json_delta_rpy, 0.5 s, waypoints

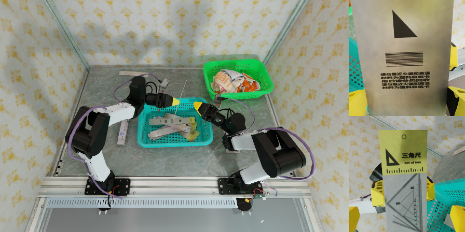R 310 -100 212, 54 82 17, 48 -13 -87, 93. L 328 -11 209, -10 -99 -6, -55 1 83, 73. Camera -112 3 855, 50 -1 -87, 0 -100 0

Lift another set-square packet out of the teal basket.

{"right": {"rotation": {"roll": 0.2, "pitch": -0.3, "yaw": 0.1}}, "left": {"position": {"x": -4.1, "y": -8.4, "z": -1.1}, "rotation": {"roll": -5.5, "pitch": 4.1, "yaw": -3.8}, "grip": 0.73}}
